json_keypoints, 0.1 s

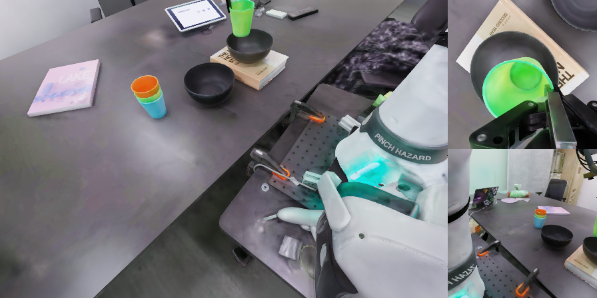R 540 -165 217, -15 -9 -99, 77 61 -17, 3. Camera 107 370 472, 38 -39 -84, -77 -63 -5
{"arm": {"points": [557.3, -154.3, 335.7, 530.9, -171.9, 219.4, 548.7, -157.8, 215.5]}}

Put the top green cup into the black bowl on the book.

{"arm": {"points": [543.0, -189.0, 318.7, 519.6, -206.8, 201.9, 535.3, -194.2, 198.7]}}
